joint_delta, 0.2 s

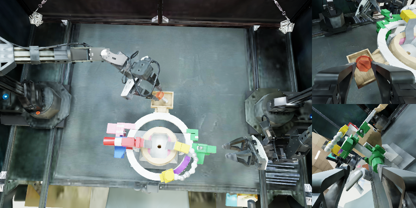R joints 90 3 66 -88 91 -148, -177 -248 168, 3 100 -1, 62 -2 -78, 45. L joints 14 -4 24 -63 37 78, -1 -4 231, -37 -76 -54, -91 42 4, 26. Camera -254 -10 1008, 27 1 -96, 4 -100 0

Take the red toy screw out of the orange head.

L498506509486493516474
